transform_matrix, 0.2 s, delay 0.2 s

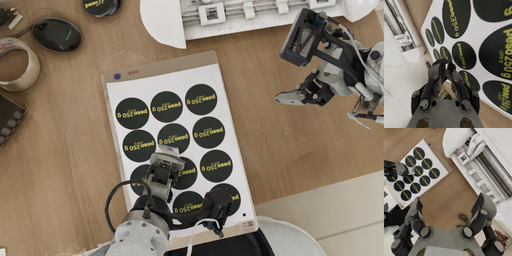R 403 -177 164, 45 54 -71, 77 -64 0, 120. L 320 49 30, 66 -39 -64, -56 32 -77, 1. Camera 216 34 904, 17 -5 -98, -26 -97 0
right matrix: 0.452 0.769 0.452 0.403 0.545 -0.639 0.542 -0.177 0.706 0.001 -0.709 0.164; gripper: 0.120
left matrix: -0.501 -0.556 0.664 0.320 -0.866 0.318 -0.387 0.049 0.004 -0.768 -0.640 0.030; gripper: 0.001

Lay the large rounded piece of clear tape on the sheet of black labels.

right matrix: 0.451 0.770 0.451 0.403 0.546 -0.638 0.543 -0.178 0.706 0.001 -0.708 0.164
left matrix: -0.501 -0.556 0.663 0.320 -0.865 0.319 -0.386 0.049 0.003 -0.768 -0.641 0.030; gripper: 0.015
